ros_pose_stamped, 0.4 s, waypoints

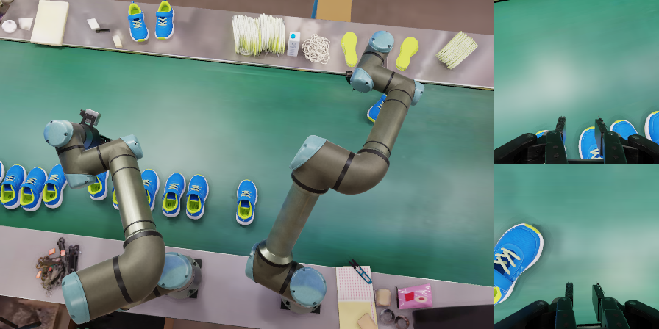R 771 -359 107, 1 3 -100, 2 100 3, 24. L 399 509 229, 33 -9 -94, -26 -97 0, 35. Camera -132 -39 1714, 32 4 -95, 12 -99 0
right_pose: {position: {x: 0.7706, y: -0.3589, z: 0.1073}, orientation: {x: 0.009, y: 1.000, z: 0.014, w: 0.004}}
right_gripper: {position: 0.0239}
left_pose: {position: {x: 0.3988, y: 0.5085, z: 0.2292}, orientation: {x: 0.977, y: -0.128, z: 0.170, w: 0.023}}
left_gripper: {position: 0.0354}

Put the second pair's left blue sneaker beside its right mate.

right_pose: {position: {x: 0.7960, y: -0.4808, z: 0.0815}, orientation: {x: 0.278, y: 0.960, z: 0.026, w: 0.010}}
right_gripper: {position: 0.0243}
left_pose: {position: {x: 0.3990, y: 0.5087, z: 0.2292}, orientation: {x: 0.977, y: -0.127, z: 0.170, w: 0.022}}
left_gripper: {position: 0.0355}
